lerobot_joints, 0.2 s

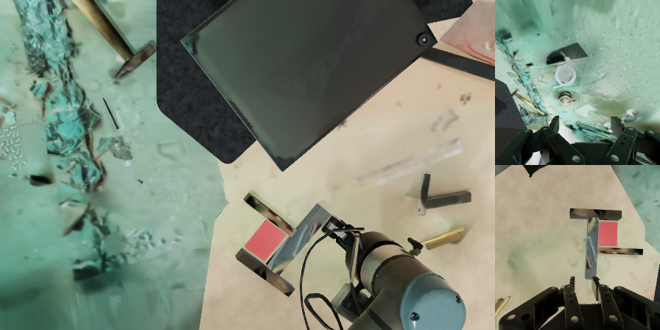R joints 50 -97 137 -129 -90 -5, 349 -427 72, -1 1 -100, 57 82 0, 33. L joints 71 -126 112 -103 -82 -16, 373 361 414, 47 0 -88, 1 100 0, 88. Camera 672 -80 974, -23 -20 -95, 5 -98 19
{"right_j1.pos": 49.7, "right_j2.pos": -96.6, "right_j3.pos": 136.5, "right_j4.pos": -128.6, "right_j5.pos": -90.1, "right_j6.pos": -5.5, "right_grip.pos": 37, "left_j1.pos": 71.5, "left_j2.pos": -126.3, "left_j3.pos": 112.4, "left_j4.pos": -102.7, "left_j5.pos": -81.6, "left_j6.pos": -15.8, "left_grip.pos": 100}

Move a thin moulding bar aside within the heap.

{"right_j1.pos": 48.0, "right_j2.pos": -82.9, "right_j3.pos": 120.2, "right_j4.pos": -118.8, "right_j5.pos": -94.8, "right_j6.pos": -16.2, "right_grip.pos": 38, "left_j1.pos": 71.5, "left_j2.pos": -126.3, "left_j3.pos": 112.4, "left_j4.pos": -102.7, "left_j5.pos": -81.6, "left_j6.pos": -15.8, "left_grip.pos": 100}
